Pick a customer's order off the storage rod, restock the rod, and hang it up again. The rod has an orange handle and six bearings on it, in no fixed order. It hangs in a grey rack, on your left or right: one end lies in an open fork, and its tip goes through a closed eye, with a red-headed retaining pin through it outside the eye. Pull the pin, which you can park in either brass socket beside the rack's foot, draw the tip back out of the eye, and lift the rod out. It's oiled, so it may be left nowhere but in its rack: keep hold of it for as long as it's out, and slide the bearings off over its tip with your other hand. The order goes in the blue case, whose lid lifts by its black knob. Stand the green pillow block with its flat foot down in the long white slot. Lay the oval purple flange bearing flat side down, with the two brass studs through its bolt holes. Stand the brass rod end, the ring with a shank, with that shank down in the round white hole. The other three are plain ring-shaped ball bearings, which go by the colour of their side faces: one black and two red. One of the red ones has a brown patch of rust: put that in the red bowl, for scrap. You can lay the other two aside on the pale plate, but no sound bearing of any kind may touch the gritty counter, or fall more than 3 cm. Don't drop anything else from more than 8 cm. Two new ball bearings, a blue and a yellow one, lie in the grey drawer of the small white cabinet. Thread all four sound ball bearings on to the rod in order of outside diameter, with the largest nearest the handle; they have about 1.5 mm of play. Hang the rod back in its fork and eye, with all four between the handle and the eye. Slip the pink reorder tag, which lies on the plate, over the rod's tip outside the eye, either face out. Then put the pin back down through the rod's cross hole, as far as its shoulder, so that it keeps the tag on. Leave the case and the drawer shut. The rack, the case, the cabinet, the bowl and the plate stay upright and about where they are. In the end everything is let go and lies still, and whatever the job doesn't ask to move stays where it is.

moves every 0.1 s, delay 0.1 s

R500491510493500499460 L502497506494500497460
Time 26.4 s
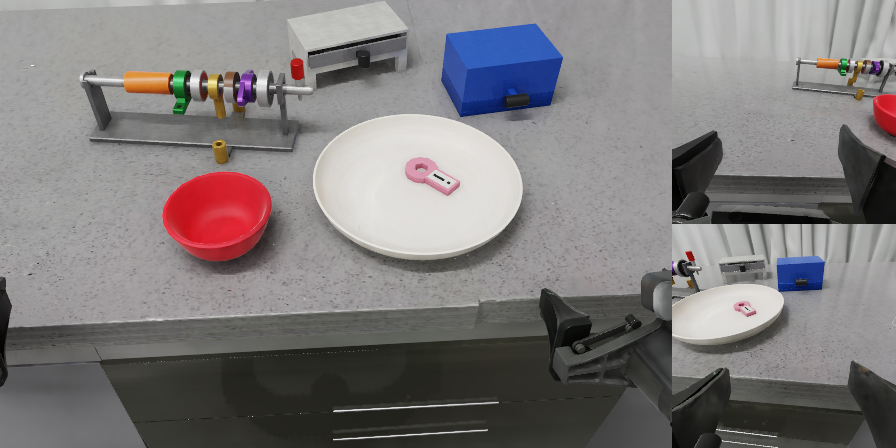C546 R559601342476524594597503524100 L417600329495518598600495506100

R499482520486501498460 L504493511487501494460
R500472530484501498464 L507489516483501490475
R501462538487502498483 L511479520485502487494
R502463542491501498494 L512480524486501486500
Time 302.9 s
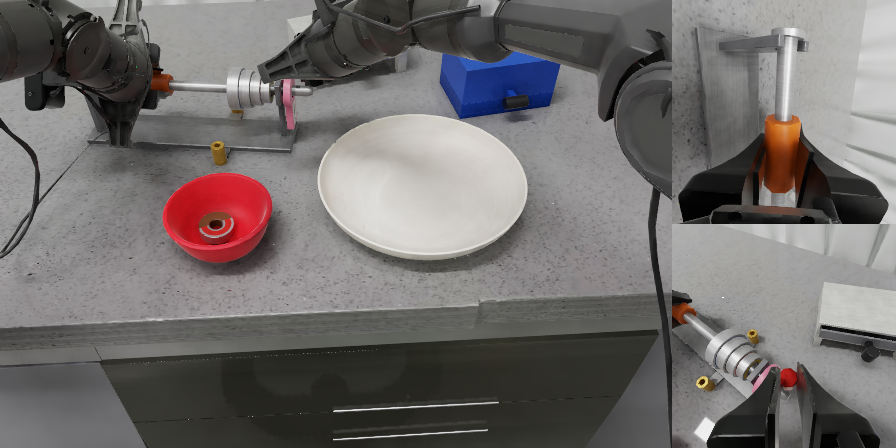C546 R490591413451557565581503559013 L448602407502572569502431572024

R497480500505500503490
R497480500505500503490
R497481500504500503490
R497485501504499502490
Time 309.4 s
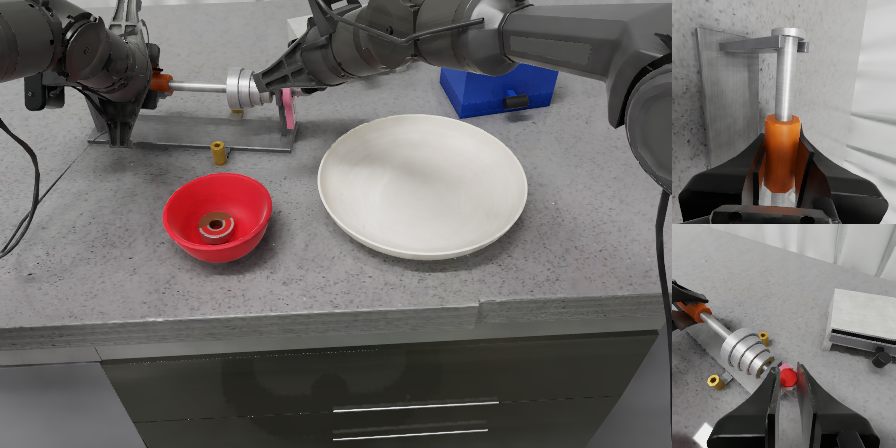C546 R487590411446552566578502563013 L448602407502572569502431572024

R500504500
R500500500
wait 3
R500504500
R500507500
R500506500
R500506500
R500506500 L500500500500500500532
R500506500 L500500500500500500532
R500506500 L500500500500500501525
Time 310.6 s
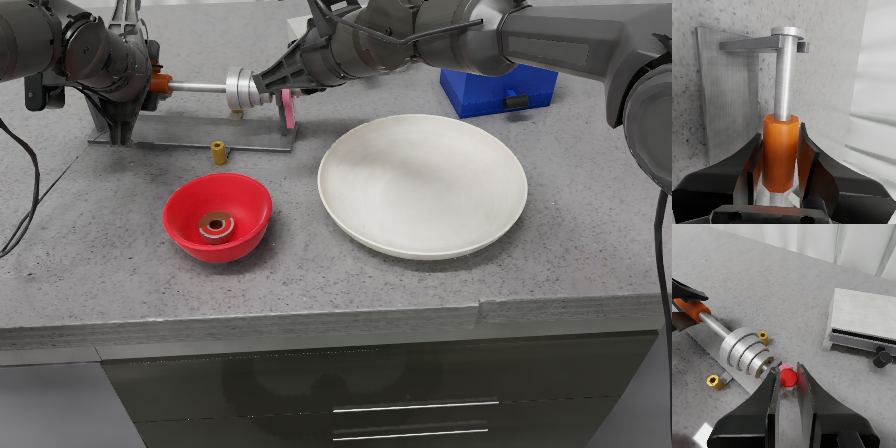C546 R487592411446553565578502562013 L448601408503571570498430571049

L499502498499501503506
L498504498499501503500
L498504498499502503500
L498504498498501503500
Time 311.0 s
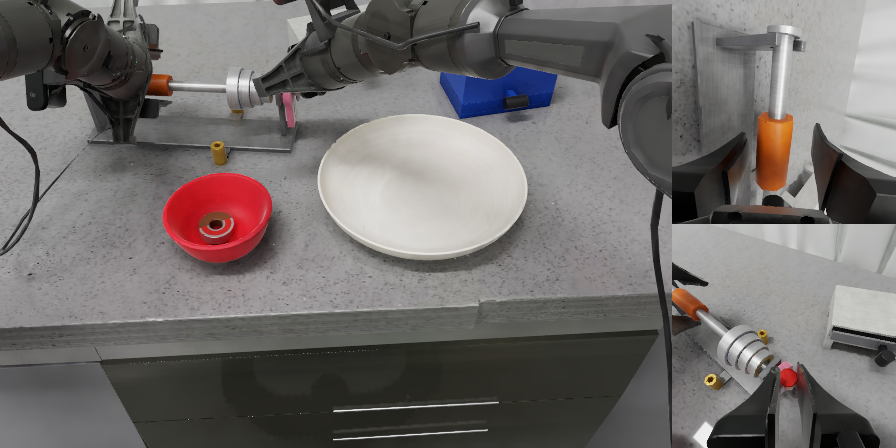C546 R487592411446553565578503562013 L448601408503571570498430571054

R500500499501500501515 L499503498498501503500
R500500499501500501515 L499503498
R500500499500500500512 L499502499
R500493501
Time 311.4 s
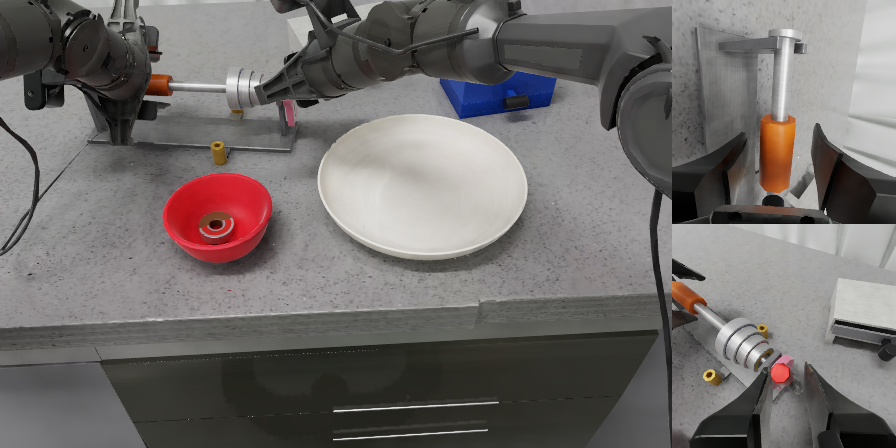C546 R488594411446554565578503562026 L448601407502572569500431572054

R500493501
R500494501
R500494501
R504486495
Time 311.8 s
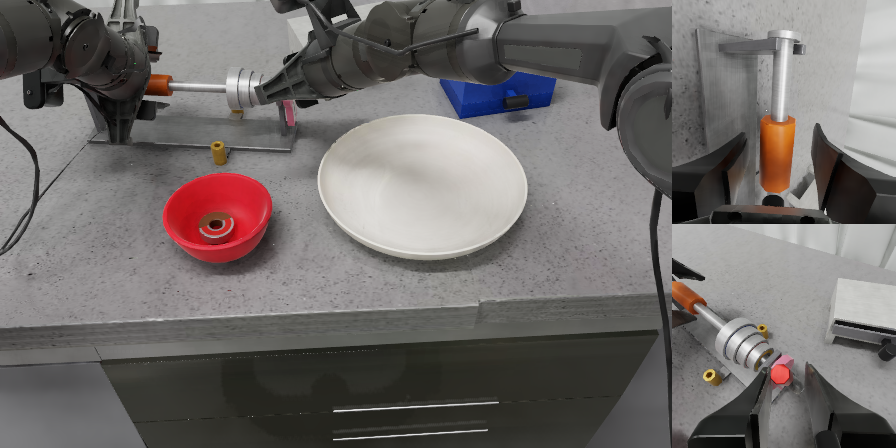C546 R488594411446554565578503562027 L448601407502572569501431572054

R507478489
R511472483 L500491489
R513472480 L499481478
R510483486 L498473470
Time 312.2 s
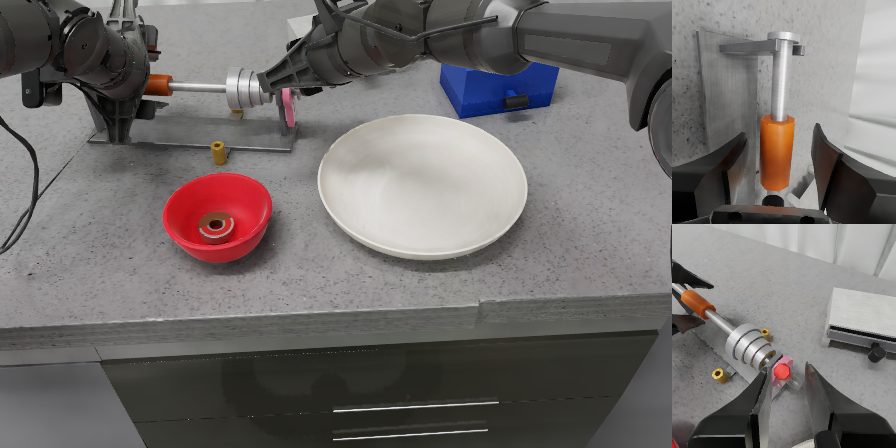C546 R489588408446553565578502563027 L448600406502572569501431572054

R506494493 L498472466
R509490488501501501500 L498471462502501499500
R514482481502501502500 L498470459504502498500
R515479481503501503500 L499482471502502498500
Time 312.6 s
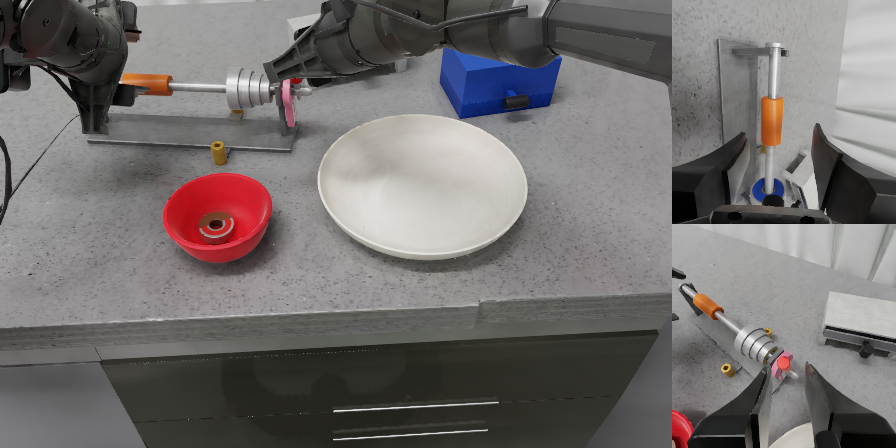C546 R492582403445552566578502563027 L447586394503569572501428569054

R511482486503501502500 L500495485
R509490491 L501506495
R507495494500501501500 L501510498
R506497495 L501510498
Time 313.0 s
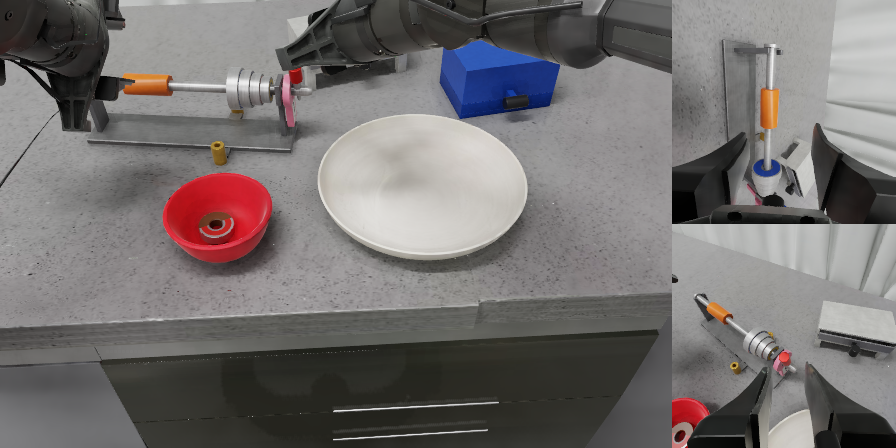C546 R495575399444548568578501563027 L447582391504568574500426568054

R506499495500501501500 L501509499
R506499496 L501507499
R506499496 L501505500
R505499498 L501504500
